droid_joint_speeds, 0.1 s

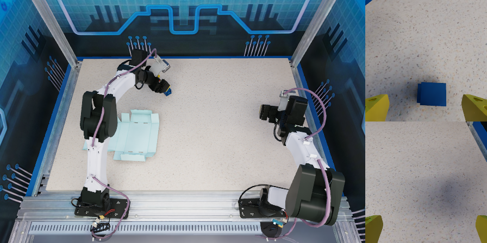R joints -15 71 38 -5 -4 -3, 356 -376 131, 78 -10 -61, -13 -99 0, 89. L joints -10 132 108 -30 25 28, 544 100 86, 42 -54 -73, -78 -63 2, 68. Camera -164 1 940, 50 0 -87, 0 -100 0

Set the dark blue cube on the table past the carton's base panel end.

[-0.01, 0.07, 0.01, -0.01, -0.03, -0.03, 0.04, -0.01, -0.02, -0.01, 0.01, 0.00, -0.04, 0.26]
